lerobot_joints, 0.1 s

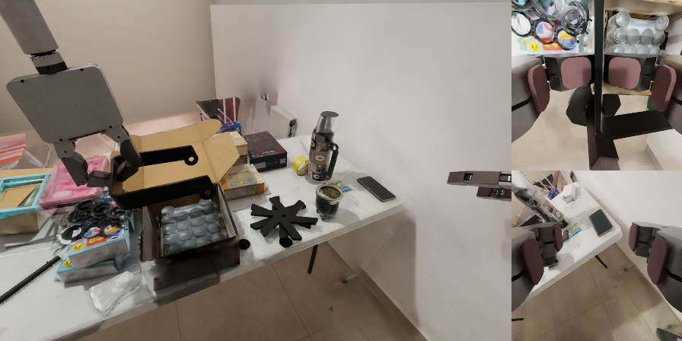R joints 125 -20 82 104 76 -64 -149, 627 -635 945, 80 22 -56, -4 -91 -41, 101. L joints -44 63 37 -51 45 -100 137, 556 342 979, 4 -13 -99, 39 -91 13, 4. Torso joints 121. Base. Camera 55 -1 1364, 83 -1 -55, 0 -100 2
{"right_j1.pos": 124.8, "right_j2.pos": -20.0, "right_j3.pos": 81.7, "right_j4.pos": 103.6, "right_j5.pos": 76.3, "right_j6.pos": -64.2, "right_j7.pos": -149.3, "right_grip.pos": 100, "left_j1.pos": -43.7, "left_j2.pos": 63.3, "left_j3.pos": 37.1, "left_j4.pos": -51.0, "left_j5.pos": 45.2, "left_j6.pos": -99.6, "left_j7.pos": 137.2, "left_grip.pos": 4, "t1.pos": 121.2, "forward.pos": 0.0, "left.pos": 0.0, "turn_left.pos": 0.0}

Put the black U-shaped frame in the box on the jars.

{"right_j1.pos": 124.8, "right_j2.pos": -20.0, "right_j3.pos": 81.7, "right_j4.pos": 103.6, "right_j5.pos": 76.3, "right_j6.pos": -64.2, "right_j7.pos": -149.3, "right_grip.pos": 100, "left_j1.pos": -42.9, "left_j2.pos": 65.5, "left_j3.pos": 38.0, "left_j4.pos": -49.0, "left_j5.pos": 43.7, "left_j6.pos": -98.6, "left_j7.pos": 141.1, "left_grip.pos": 4, "t1.pos": 121.2, "forward.pos": 0.0, "left.pos": 0.0, "turn_left.pos": 0.0}
